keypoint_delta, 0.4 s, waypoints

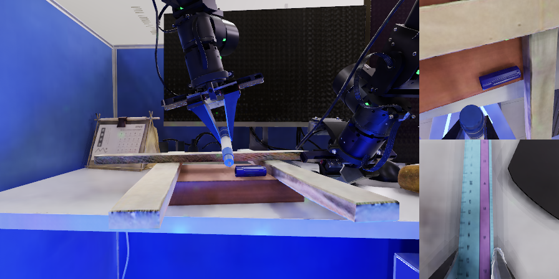R 235 105 461, -8 75 66, 99 0 12, 29. L 24 11 408, 26 96 1, 96 -26 -11, 15. Camera 125, 0 5 100, 100 0 0

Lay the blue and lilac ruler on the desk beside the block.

R501493492490502497512502499 L498500500482506520525495482
